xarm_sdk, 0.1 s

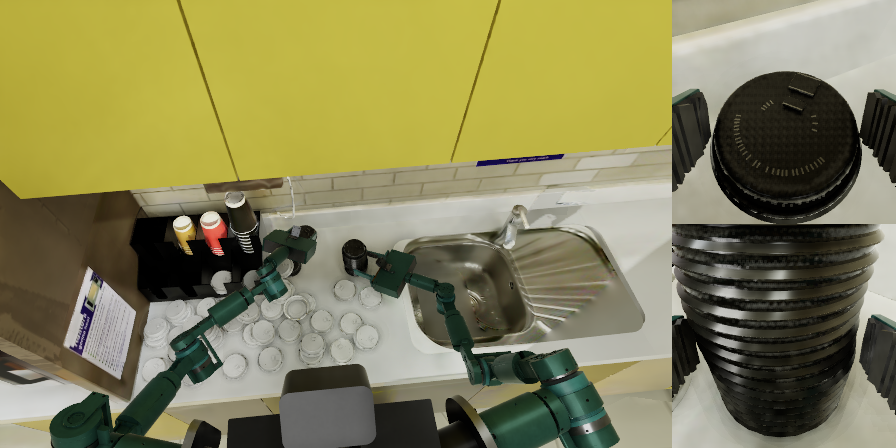R 586 -144 51, 55 79 -26, 82 -57 0, 77. L 686 54 120, 74 -35 -57, -43 -90 0, 72. Camera -96 -13 1300, 57 -3 -82, -9 -100 -2
right.set_servo_cartesian([586.0, -144.3, 51.0, -179.5, -74.8, 54.5])
right.set_gripper_position(822)
left.set_servo_cartesian([686.2, 54.3, 119.5, 180.0, -55.4, -25.4])
left.set_gripper_position(763)

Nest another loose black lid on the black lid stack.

right.set_servo_cartesian([586.1, -144.5, 51.1, -179.8, -74.8, 54.8])
right.set_gripper_position(789)
left.set_servo_cartesian([669.5, 13.0, 140.6, 180.3, -55.2, -29.4])
left.set_gripper_position(730)
